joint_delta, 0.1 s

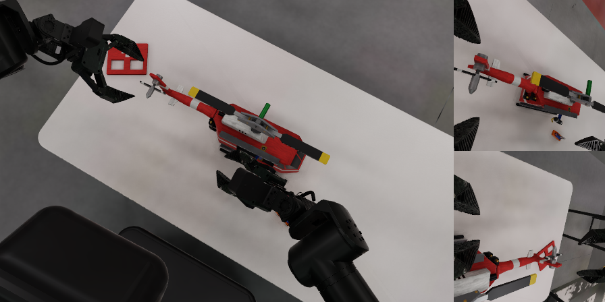R joints -35 -52 66 -116 -16 20 29, 368 -3 199, 16 75 -64, 97 1 25, 35. L joints -36 71 -58 -91 39 4 -46, 451 268 204, 25 -69 -68, -94 -33 -1, 90. Camera 168 -121 1179, 23 13 -97, 49 -87 0

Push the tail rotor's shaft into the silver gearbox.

R500500500500500500500501 L457428494623436435384499
